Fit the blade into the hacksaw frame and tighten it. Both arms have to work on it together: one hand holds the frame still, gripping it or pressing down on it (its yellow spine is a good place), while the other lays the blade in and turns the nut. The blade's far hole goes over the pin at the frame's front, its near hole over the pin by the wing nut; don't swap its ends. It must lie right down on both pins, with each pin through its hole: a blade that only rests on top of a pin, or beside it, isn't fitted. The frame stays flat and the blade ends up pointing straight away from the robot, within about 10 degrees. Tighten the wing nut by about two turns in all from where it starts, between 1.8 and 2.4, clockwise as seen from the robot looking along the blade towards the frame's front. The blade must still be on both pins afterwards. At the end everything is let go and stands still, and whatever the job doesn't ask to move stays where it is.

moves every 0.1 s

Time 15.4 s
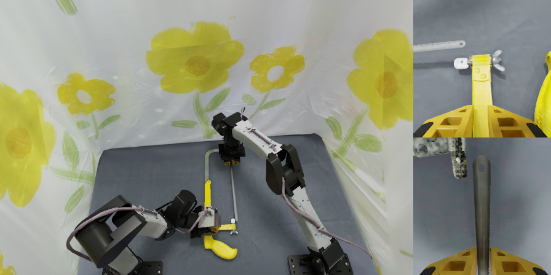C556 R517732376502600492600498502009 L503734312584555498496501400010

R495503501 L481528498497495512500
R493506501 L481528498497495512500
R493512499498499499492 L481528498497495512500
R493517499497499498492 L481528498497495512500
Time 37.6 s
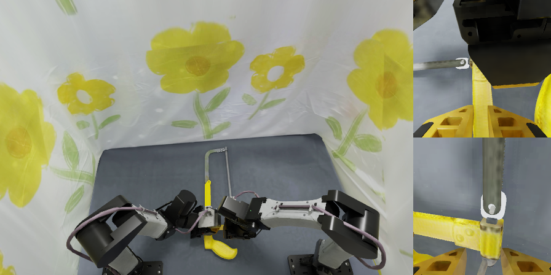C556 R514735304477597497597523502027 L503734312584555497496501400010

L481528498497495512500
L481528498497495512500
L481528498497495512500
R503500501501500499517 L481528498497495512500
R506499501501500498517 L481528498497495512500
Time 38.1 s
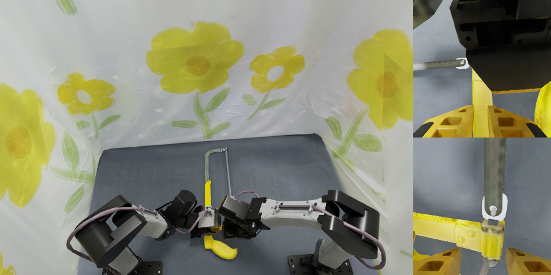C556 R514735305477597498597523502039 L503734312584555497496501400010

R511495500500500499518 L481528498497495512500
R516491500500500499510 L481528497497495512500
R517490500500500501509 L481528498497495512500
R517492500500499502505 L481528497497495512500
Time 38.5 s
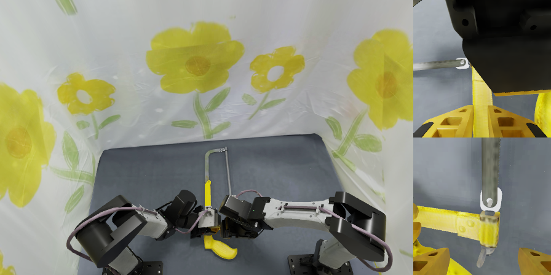C556 R515732305475597499597525502056 L503734312584555497496501400010

R519497499499499501500 L481528497497495512500
R519499498498499501500 L481528498497495512500
R515500497 L481528498497495512500
R512501497 L481528498497495512500
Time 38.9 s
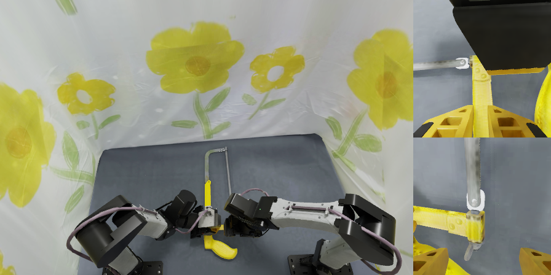C556 R518731306474597500597526502057 L503734312584555497496501400010

R510502496 L481528498497495512500
R510502496 L481528498497495512500
R509502496 L481528498497495512500
R509502496 L481528498497495512500
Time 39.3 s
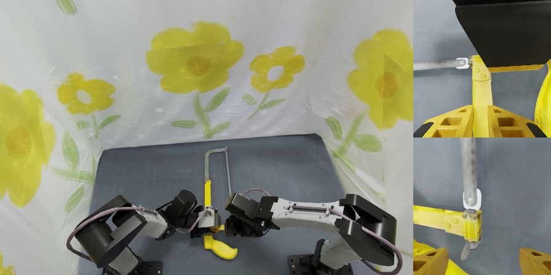C556 R519732305474597500597526502057 L503734312584555497496501400010

R507501497 L481528498497495512500
R505501497 L481528498497495512500
R503500498 L481528498497495512500
R502501499 L481528498497495512500
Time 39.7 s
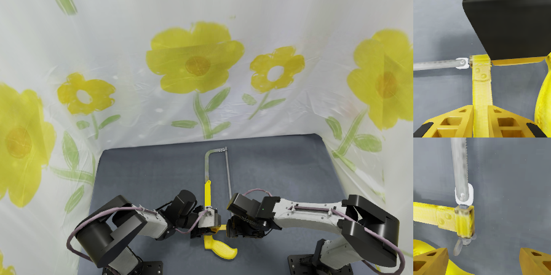C556 R520732305474596498596526503057 L503734312584555497496501400010

L481528498497495512500
L481528498497495512500
L481528497497495512500
L481528497497495512500
R500500500500500500460 L481528498497495512500
R500500500500500500460 L481528498497495512500
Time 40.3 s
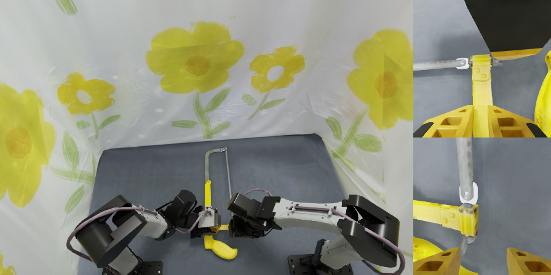C556 R519731304472596497596528503027 L503734312584555497496501400010

R501501500500500499472 L481528498497495512500
R503502501501501498490 L481528498497495512500
R503502502 L481528497497495512500
R502502502 L481528497497495512500
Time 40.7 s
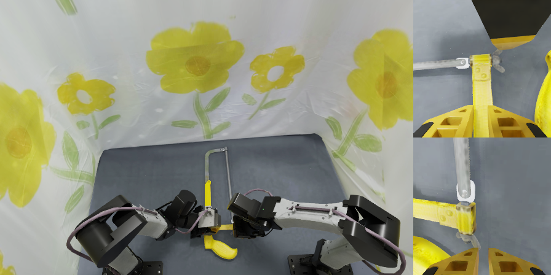C556 R520731304473596497596527503006 L503734312584555497496501400010

R501502501 L481528497497495512500
L481528497497495512500
R499504500 L481528498497495512500
R498507500500500499500 L481528498497495512500
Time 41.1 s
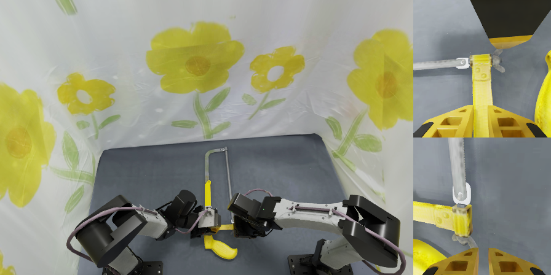C556 R521732305474597498597526503006 L503734312584555497496501400010

R499500500500500500509 L481528497497495512500
R500492500500500502509 L481528497497495512500
R494486499500500503519 L481528497497495512500
R488482500500500505514 L481528498497495512500
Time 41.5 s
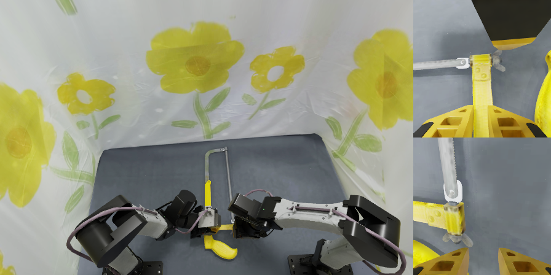C556 R522732304476597497597524502025 L503734312584555497496501400010

R483485501500500505508 L481528498497495512500
R479485503501500505500 L481528497497495512500
R478487502501500505500 L481528497497495512500
R480490500500500504500 L481528497497495512500
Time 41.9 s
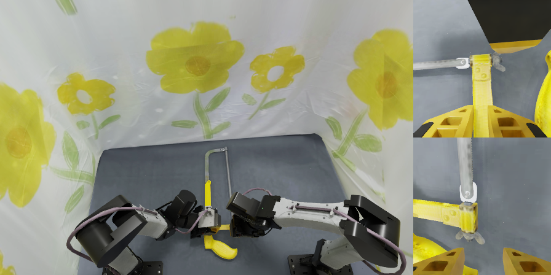C556 R520730305475597498597525502030 L503734312584555497496501400010

R484493499 L481528497497495512500
R486493500 L481528497497495512500
R487492500 L481528498497495512500
R486492501500500503500 L481528497497495512500
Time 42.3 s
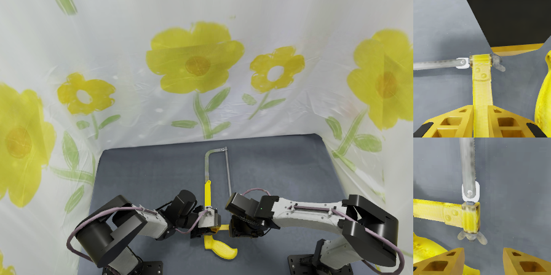C556 R519730304475597498597525502030 L503734312584555497496501400010

R487492501500500503500 L481528497497495512500
R487492500500500503500 L481528497497495512500
R491494499 L481528498497495512500
R494497499 L481528497497495512500
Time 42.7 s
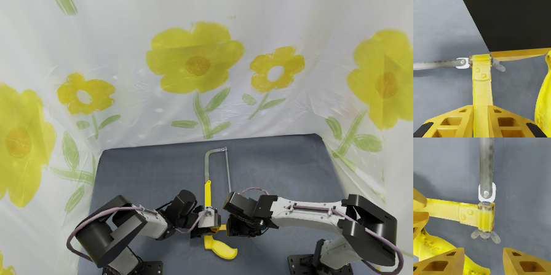C556 R517729305473596498596527502030 L503734312584555497496501400010

R497499499 L481528497497495512500
R498499499 L481528497497495512500
L481528497497495512500
L481528497497495512500
L481528498497495512500
L481528498497495512500
R499506499500499499500 L481528498497495512500
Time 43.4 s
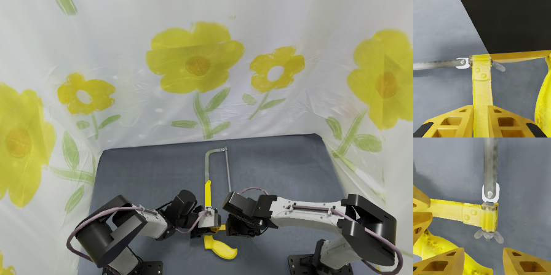C556 R516729305473596498596527502030 L503734312584555497496501400010

R497512499500499498500 L481528497497495512500
R496516499500500497500 L481528497497495512500
R495517500 L481528497497495512500
R496513501501500499500 L481528497497495512500
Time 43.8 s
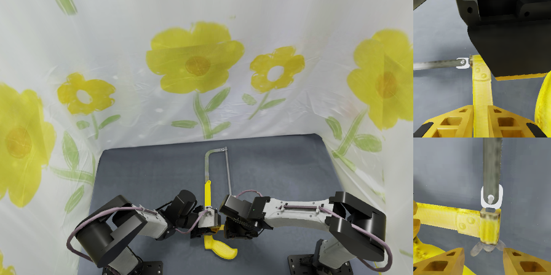C556 R515733304476597497597525502030 L503734312584554497496501400010

R497511501501500498500 L481528498497495512500
R499507502502500499496 L481528498497495512500
R499504503 L481528498497495512500
R499501504 L481528497497495512500
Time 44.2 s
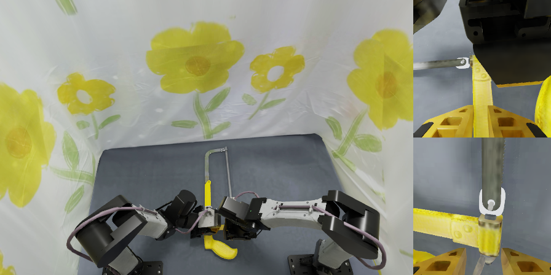C556 R514735303477597496597523503027 L503734312584554497496501400010

R499501503 L481528497497495512500
R499500503 L481528497497495512500
R499501503 L480528497497495512500
R503500503502501499516 L481528497497495512500
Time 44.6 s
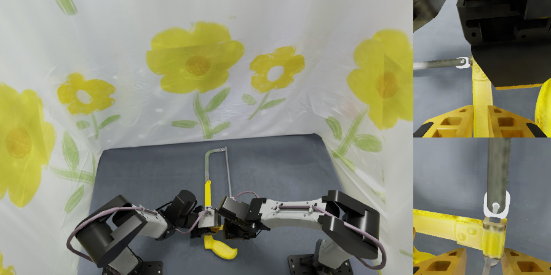C556 R514735304476597497597524503031 L503734312584555497496501400010

R508500502501501497516 L481528497497495512500
R513496501500501498518 L481528497497495512500
R518491501500500498511 L481528498497495512500
R518490501500500501509 L481528497497495512500
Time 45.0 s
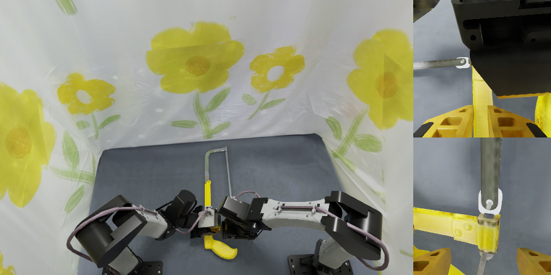C556 R515734304477597498597523502054 L503734312584555497496501400010

R518492501500500502505 L481528498497495512500
R518497500499499502500 L481528497497495512500
R516499498 L481528498497495512500
R512499498 L481528497497495512500
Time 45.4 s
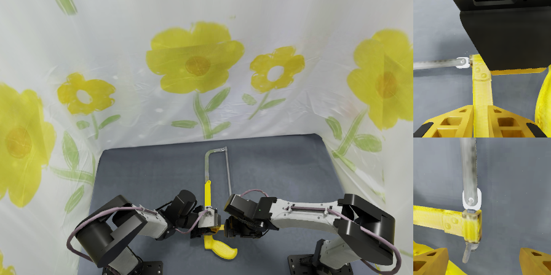C556 R518732305475597500597525502057 L503734312584555497496501400010

R509500497 L481528497497495512500
R508500497 L481528498497495512500
R508501497 L481528497497495512500
R508501497 L481528498497495512500
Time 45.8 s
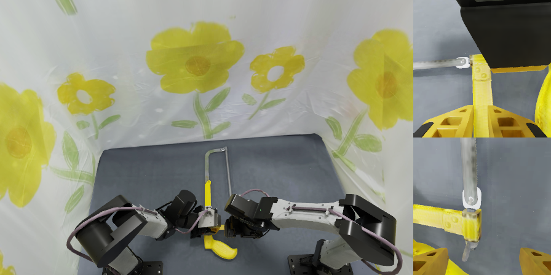C556 R519732305474597500597526502057 L503734312584555497496501400010

R508501497 L481528497497495512500
R506500498 L481528497497495512500
R503500498 L481528498497495512500
R503501499 L481528497497495512500
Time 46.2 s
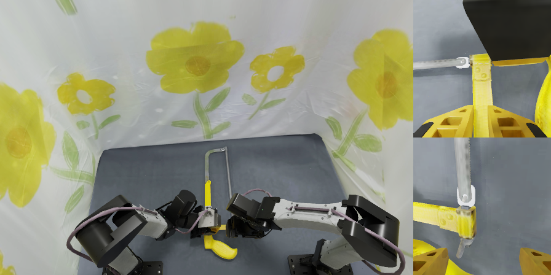C556 R520732305474596499596526503057 L503734312584555497496501400010

R502501499 L481528497497495512500
L481528497497495512500
L481528497497495512500
L481528497497495512500
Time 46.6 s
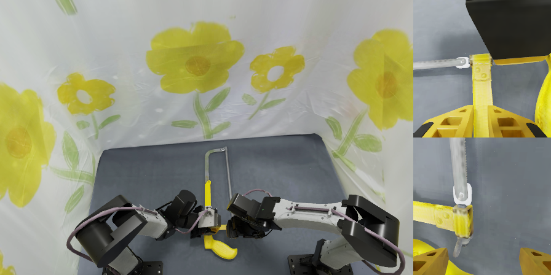C556 R520732304474597498597526503057 L503734312584555497496501400010

R500500500500501500460 L481528498497495512500
R500500500500501500460 L481528497497495512500
R501500500500501500472 L481528497497495512500
R502502501501501499490 L480528497497495512500
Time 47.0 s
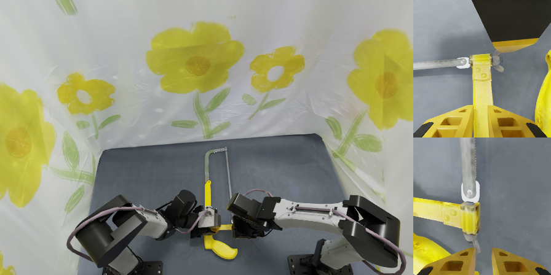C556 R519731304472596497596528503009 L503734312584554497496501400010

R502502501 L481528497497495512500
R503502501 L481528497497495512500
R502501501 L481528497497495512500
L480528497497495512500
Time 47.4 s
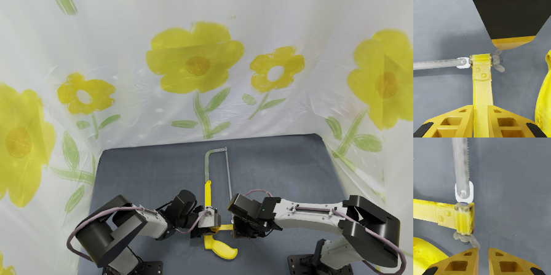C556 R520732304474596498596526503007 L503734312584554497496501400010

R499504501 L481528497497495512500
R498507500500500499500 L481528497497495512500
R499500500500500500509 L481528497497495512500
R499492501499500502509 L481528497497495512500
